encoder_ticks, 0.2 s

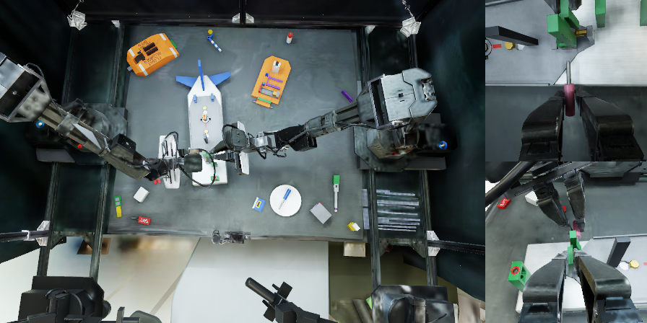R joints 6 22 30 -1 -32 4, -73 79 99, -14 92 -36, 99 12 -7, 6. L joints -32 2 44 41 44 -64, -73 164 56, 32 -35 -88, -95 -11 -30, 10. Camera -248 -16 963, 18 0 -98, 3 -100 0
2121,2295,2391,2035,1684,2098,6,1684,2066,2547,2510,2546,1316,10

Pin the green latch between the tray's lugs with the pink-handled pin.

2121,2271,2385,2030,1740,2106,0,1684,2066,2547,2510,2546,1316,0
